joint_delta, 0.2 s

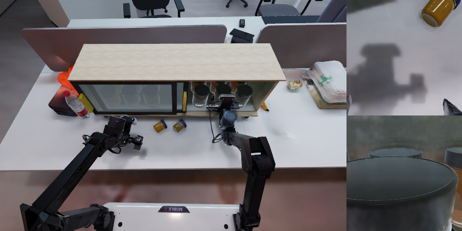R joints 6 121 64 62 7 -1, 584 -255 162, 100 0 4, 0 -100 0, 79. L joints -17 79 67 -47 -1 -1, 332 204 155, 45 -14 -88, -28 -96 1, 88. Camera 6 -15 891, 52 2 -85, 2 -100 -1

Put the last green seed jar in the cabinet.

R501498504526501501479 L500500500500500500501
